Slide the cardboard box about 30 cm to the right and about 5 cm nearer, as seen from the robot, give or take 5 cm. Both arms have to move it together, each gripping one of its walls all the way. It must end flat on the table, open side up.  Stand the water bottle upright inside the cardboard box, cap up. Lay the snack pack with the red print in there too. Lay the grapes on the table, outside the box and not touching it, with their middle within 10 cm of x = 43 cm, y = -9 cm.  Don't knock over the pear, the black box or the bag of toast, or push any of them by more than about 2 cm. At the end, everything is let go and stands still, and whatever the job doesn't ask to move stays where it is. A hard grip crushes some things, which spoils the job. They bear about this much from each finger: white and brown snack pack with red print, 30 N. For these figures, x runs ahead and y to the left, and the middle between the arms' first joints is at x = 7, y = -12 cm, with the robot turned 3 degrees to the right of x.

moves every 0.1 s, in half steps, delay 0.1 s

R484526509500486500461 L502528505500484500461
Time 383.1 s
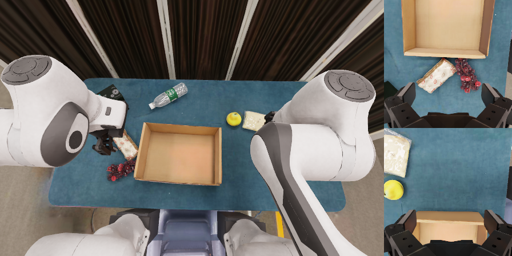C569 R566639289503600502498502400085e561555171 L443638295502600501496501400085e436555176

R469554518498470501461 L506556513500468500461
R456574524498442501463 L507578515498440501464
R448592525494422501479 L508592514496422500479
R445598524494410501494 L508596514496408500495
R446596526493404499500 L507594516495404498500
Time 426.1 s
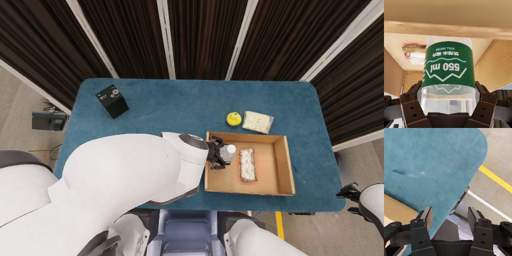C569 R642667243499600500552501415046e559553175 L545687291580560502497500600061e459554239

L498504501
L498504501
L498504501499502503524
L498504501499502503524
L498502501499502503524
L497504497499502503517
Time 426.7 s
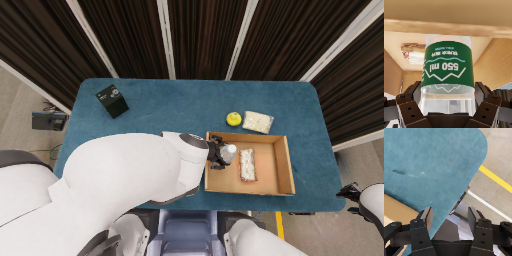C569 R642667243499600500552501415046e559553175 L546686292580560503497500600081e459554238

L459480487496502502500
L424452477496502500500
L381422474
L351392470
L327392470497498497485
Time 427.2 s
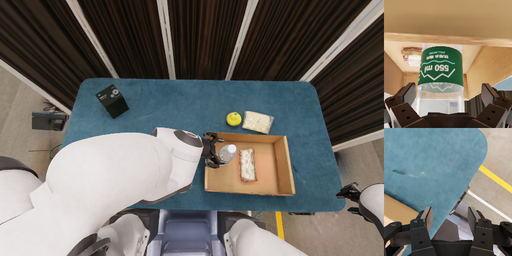C569 R642667243499600500552501415046e559553175 L535682294579562501498500600085e454551233

L314404471497496497485
L310440477497496499487
L316470486498496501500
L325506500495496502500
L333532513493498503500
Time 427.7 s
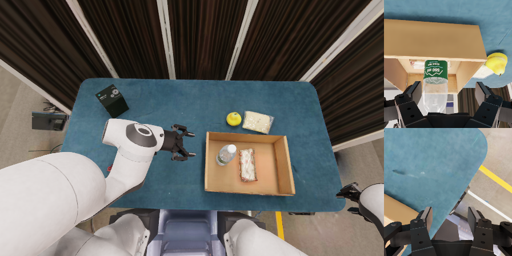C569 R642667243499600500552501415046e559553175 L500672299577564506494498600070e440547218

L337540507493498503500
L335544499495500502500
L337544474494500501500
L339540458494500501500
L344534436494498501500
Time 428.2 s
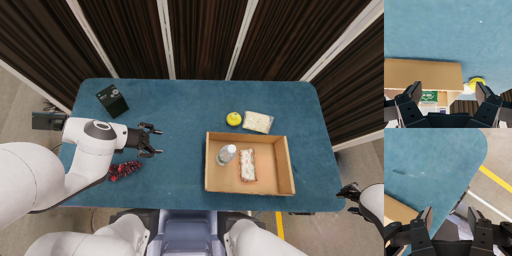C569 R642667243499600500552501415046e559553175 L469679302574567508490498600070e435547220

L350528420496498500500
L360532403496498500500
L367536393496498500500
L374540399
L380544407495500498500
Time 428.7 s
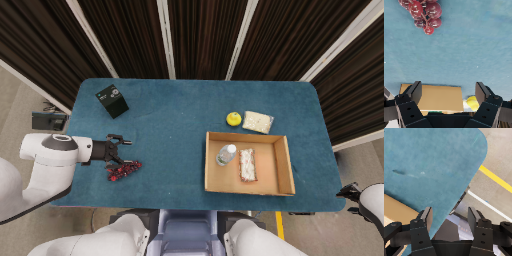C569 R642667243499600500552501415046e559553175 L434686289570571511486498599070e429548221

L401554426495498498500
L422564443497498497500
L461572463494504496500
L492580477492508497500
L515562493492508497500
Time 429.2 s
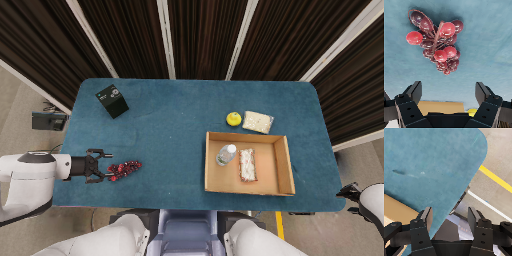C569 R642667243499600500552501415046e559553175 L418695279568572514483497599070e424549227

L527546501495506498500
L530518500497502497500
L530496493
L525488493
L524486494
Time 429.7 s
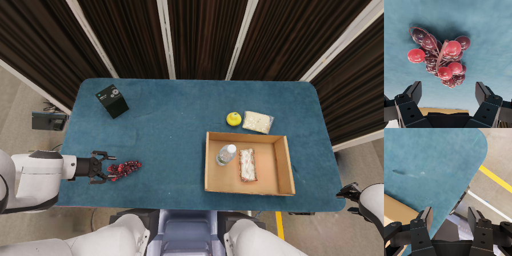C569 R642667243499600500552501415046e559553175 L418702278569572510486500599070e422552237

L524486494
L524486494
L524486494
L524486494
L524486494
L522486495
L515488500
L507492501
L502498504
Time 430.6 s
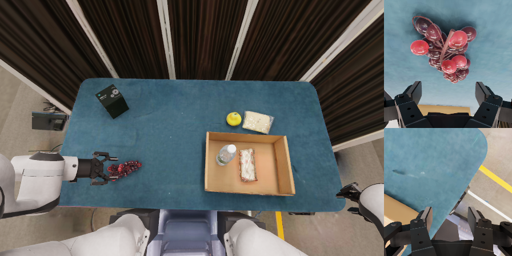C569 R642667243499600500552501415046e559553175 L422700277570571510486500599070e423551235

hold
L496504500
L496506500
L496506500
L496506500
L496506500
L497506499
L498506501
L498506501
L498504501
L498504501
L497504499
L497504499
L498504501
L498504501
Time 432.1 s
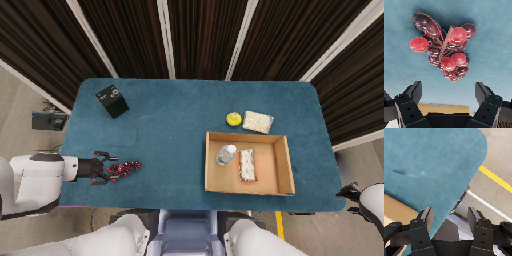C569 R642667243499600500552501415046e559553175 L421700277569571511485500599070e423551234

hold
hold
hold
hold
hold
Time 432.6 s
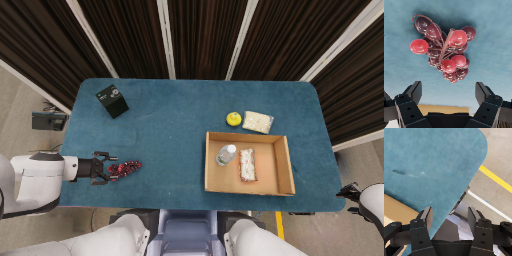C569 R642667243499600500552501415046e559553175 L421700278569571510485500599070e423551235

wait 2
L509510500499494512500
L517522499498486525500
L516540493493486534500
L519548483490488535500
L515542489493492523500
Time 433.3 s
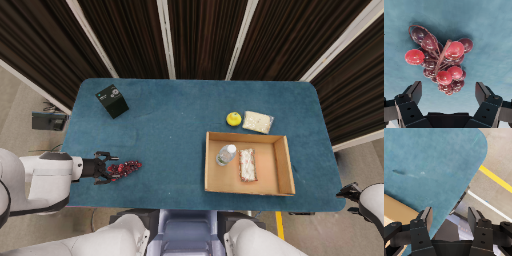C569 R642667243499600500552501415046e559553175 L421707278558581512479500598070e424551236

L506538499496494511500
L498532501
L493530499
L493524499500502500500
L496516502
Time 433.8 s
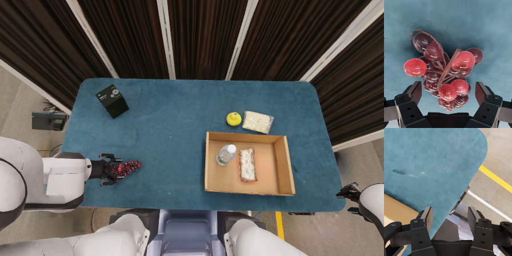C569 R642667243499600500552501415046e559553175 L422712278554583513476501597070e426553241

L500506500
L502496499
L502492499502500499463
L502492499502500499463
L502490499502500499466
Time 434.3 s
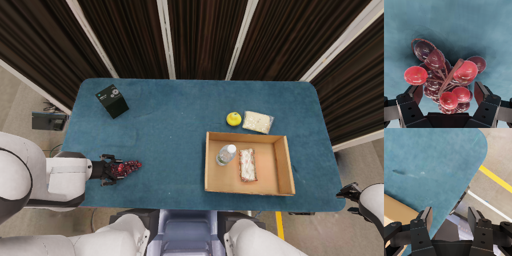C569 R642667243499600500552501415046e559553175 L422713278554583512477501597052e425554243

L502490499502500499481
L505490496502500499491
L505490496502500499491
L505490496502500499491
L505490496
L505490496
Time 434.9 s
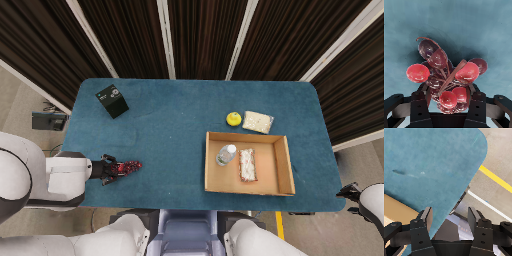C569 R642667243499600500552501415046e559553175 L422713278554583512477501597042e425554243

L503490497
L502492499
L500494500
L498496501
hold
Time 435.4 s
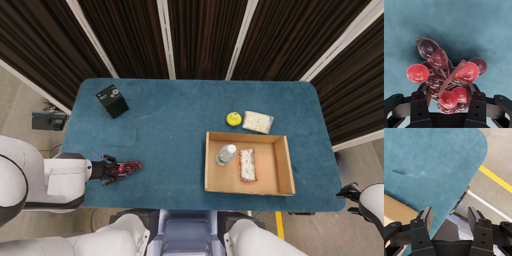C569 R642667243499600500552501415046e559553175 L422712277555583513477500597042e425553241

hold
hold
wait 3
L505472502
L513442505500500500490
L536416536502504499490
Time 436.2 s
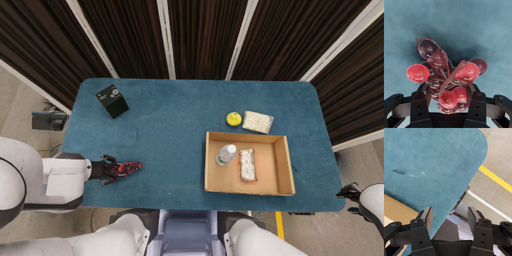C569 R642667243499600500552501415046e559553175 L422710277554583510478502598042e427552238

L557396569504508500490
L598424603504516498490
L632462625503522497490
L658494618498526496490
L671518612497528497490
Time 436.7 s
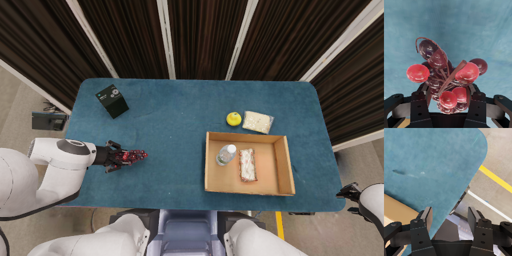C569 R642667243499600500552501415046e559553175 L437696293554584508488498599042e432548227

L678530585495526498490
L681536562495524498490
L675542534495522498490
L669542515497522497490
L647552506497518497490
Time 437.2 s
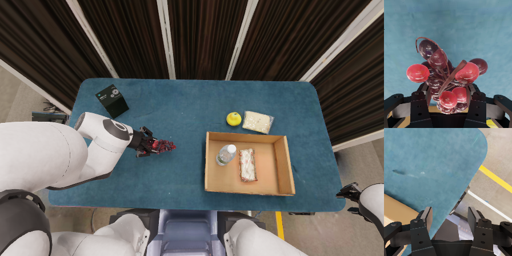C569 R642667243499600500552501415046e559553175 L469697302555584498506499600042e440550236

L629560504497512497490
L591572508497506499490
L561582510
L534580511
L517574514498498496490
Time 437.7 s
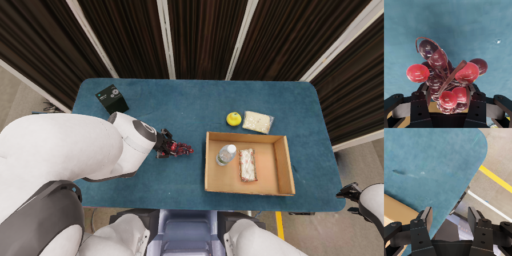C569 R642667243499600500552501415046e559553175 L484704301554584494512499599042e446553243

L513562514
L513550514
L513540514
L512534512
L512526508
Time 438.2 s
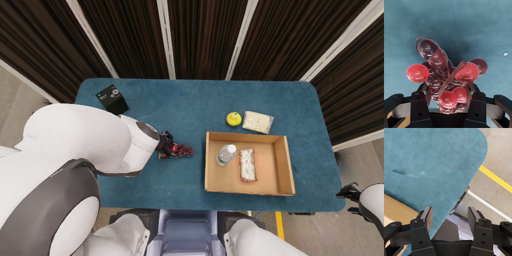C569 R642667243499600500552501415046e559553175 L484709301554584494511500599042e448556249

L511522504
L511522504
L511522504
L511522504
L511522504
L511522504
L511518504
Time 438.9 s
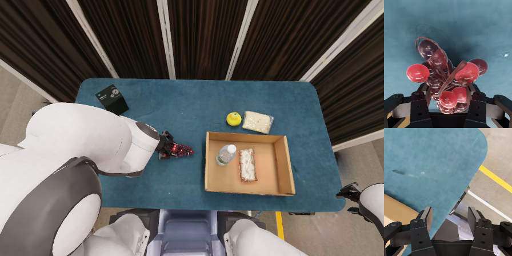C569 R642667243499600500552501415046e559553175 L484710301555583495511499599042e448557250

L509512505
L509506505
L506500504
L504496500
L501496497
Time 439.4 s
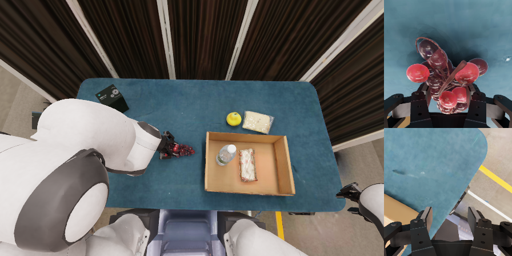C569 R642667243499600500552501415046e559553175 L486712302555583494511500599042e449558253

L498496496
L497496497
L497496497
L497496497
L497496497
L497496497
L497496497
L498496496
L498496496
L500496496
L500496496
L500496496
L501496497
L501496497
L499496498
L499496498
L500496500
L500496500
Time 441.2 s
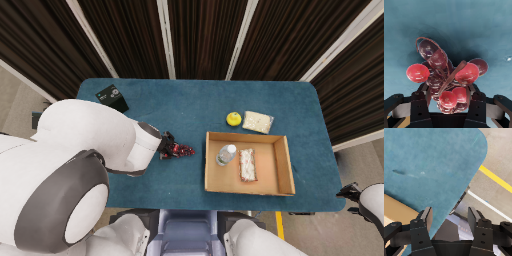C569 R642667243499600500552501415046e559553175 L485712301555583494511500599042e449558253

hold
hold
hold
hold
hold
L501500502499500498528
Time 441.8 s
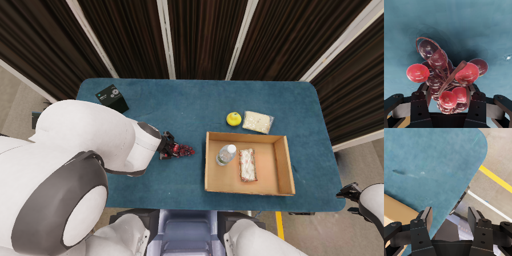C569 R642667243499600500552501415046e559553175 L485712302555583494511500599042e449558252

L501500502499500498528
L501500502500500500528
L501500502500500500516
L496454495
L492410488497500499500
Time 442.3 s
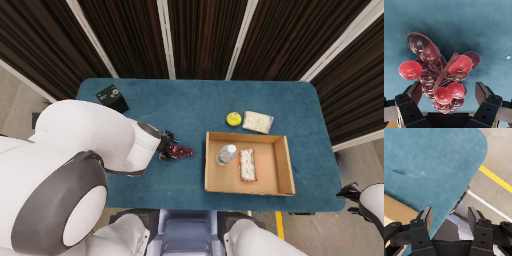C569 R642667243499600500552501415046e559553175 L486711302556583494510500599069e448556249

L484364498
L476334511
L472348535
L467376550
L470428540
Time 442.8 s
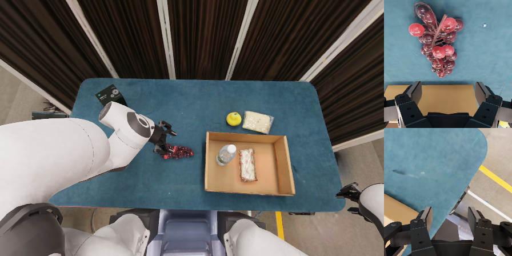C569 R642667243499600500552501415046e559553175 L484686306557582494510500599069e443549233

L474470529
L487506515
L496526506498504505500
L498526505498504505500
L498526505498504505500
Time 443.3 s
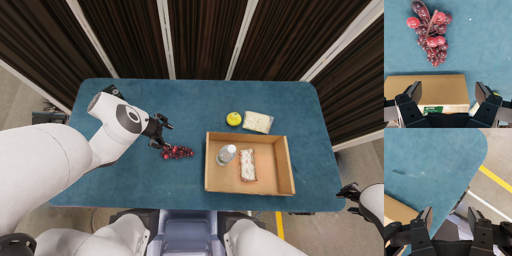C569 R642667243499600500552501415046e559553175 L482681309557582495510499600069e441548227

L498526505498504505500
L498526505498504505500
L498526505498504505500
L497524508
L495518513
L494508516
L495502513
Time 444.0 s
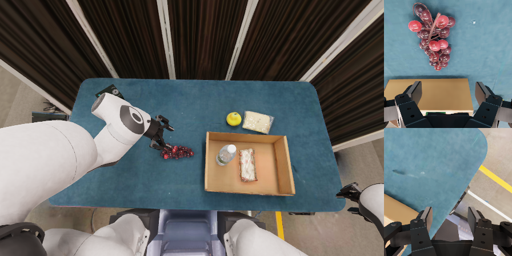C569 R642667243499600500552501415046e559553175 L482684308556583493511501599069e441548230

L495498509
L497496503
L497496499
L498496496
L500496496
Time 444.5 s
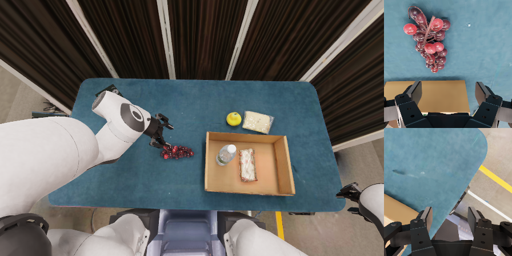C569 R642667243499600500552501415046e559553175 L481684310555583493511500599069e442549231

L500496496
L500496496
L500496496
L500496496
L500496496
L500496496
L500496496
L500496496
L500496496
L500496496
L500496496
L500496496
L501498497
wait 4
